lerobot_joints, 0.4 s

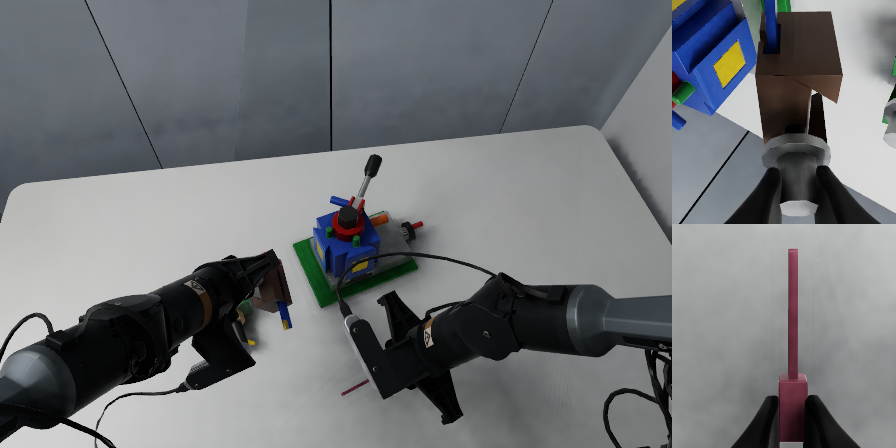R joints 49 96 -41 19 23 -79, 183 -51 83, 11 33 -94, 92 33 22, 11. L joints -31 82 -34 68 2 65, 307 129 163, 61 -34 -72, -10 86 -49, 17. Camera 10 48 710, 55 -8 -83, -14 -99 0
{"right_j1.pos": 49.3, "right_j2.pos": 96.2, "right_j3.pos": -40.9, "right_j4.pos": 19.3, "right_j5.pos": 23.1, "right_j6.pos": -78.9, "right_grip.pos": 11, "left_j1.pos": -30.5, "left_j2.pos": 82.0, "left_j3.pos": -34.4, "left_j4.pos": 68.4, "left_j5.pos": 2.4, "left_j6.pos": 65.1, "left_grip.pos": 17}

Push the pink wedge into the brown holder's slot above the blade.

{"right_j1.pos": 44.9, "right_j2.pos": 99.4, "right_j3.pos": -46.5, "right_j4.pos": 15.2, "right_j5.pos": 18.2, "right_j6.pos": -89.2, "right_grip.pos": 0, "left_j1.pos": -41.3, "left_j2.pos": 80.1, "left_j3.pos": -32.0, "left_j4.pos": 65.1, "left_j5.pos": 16.7, "left_j6.pos": 73.4, "left_grip.pos": 0}
